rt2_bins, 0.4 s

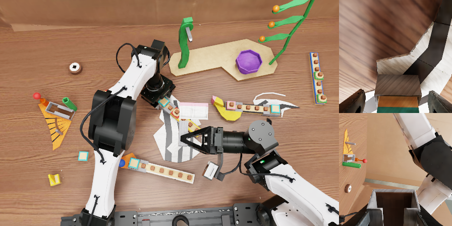R 203 -2 243, 13 99 -1, -17 3 98, 38. L 407 55 27, -18 -19 -97, 71 -70 0, 61. Camera 44 46 888, 34 -2 -94, -6 -100 0

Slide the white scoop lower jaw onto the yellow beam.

0 128 128 128 128 128 128 255 128 128 122 128 127 128 89
